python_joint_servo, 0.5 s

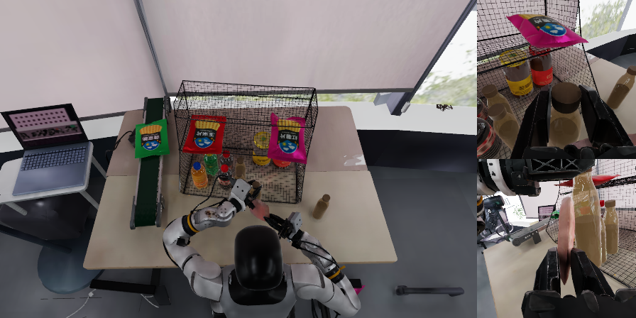R joints 15 -46 -1 -49 58 17 19, 224 -58 181, 61 79 1, 77 -59 -24, 10. L joints -62 48 -28 -35 -99 42 42, 313 -24 255, 71 -67 -19, -68 -73 1, 26. Camera -156 47 1129, 55 -1 -83, -4 -100 -1
right.servo_j([0.253, -0.795, -0.021, -0.858, 1.015, 0.290, 0.336])
right.gripper.move(0.010)
left.servo_j([-1.088, 0.845, -0.482, -0.614, -1.731, 0.737, 0.733])
left.gripper.move(0.026)

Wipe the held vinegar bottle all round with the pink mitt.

right.servo_j([0.033, -0.742, 0.128, -0.889, 1.125, 0.433, 0.037])
right.gripper.move(0.000)
left.servo_j([-1.125, 0.747, -0.512, -0.584, -1.716, 0.752, 0.899])
left.gripper.move(0.000)
